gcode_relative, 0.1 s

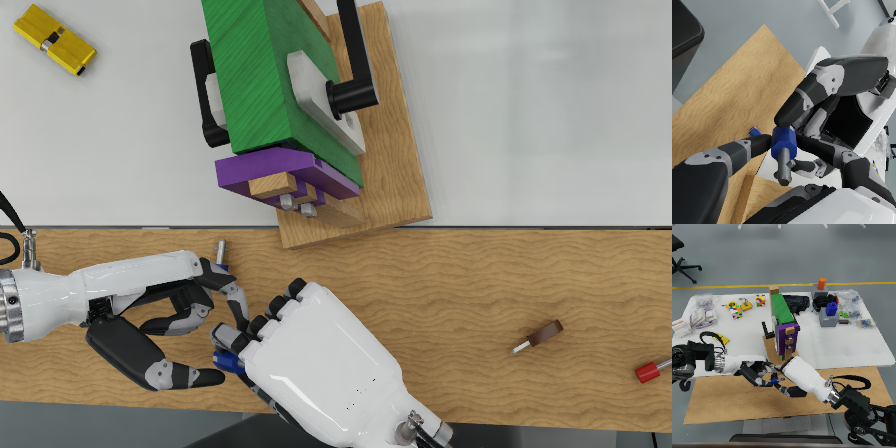R 242 49 231, 1 82 -58, 62 44 64, 17, tips -4 117 203, -4 155 208, -13 120 143, -34 125 144, -52 130 146. L 244 47 231, -50 -84 -21, 79 -35 -51, 29, tips 11 111 206, 12 160 211, 20 119 144, 41 125 145, 59 131 146. Camera 317 -162 859, 6 22 -97, 12 -97 -21

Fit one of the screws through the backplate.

T1 G91 G1 X-0.4 Y0.4 Z0.4 A0.0 B0.0 C0.0 S0.0
T2 G91 G1 X1.2 Y1.3 Z0.3 A0.0 B0.0 C0.0 S35.6
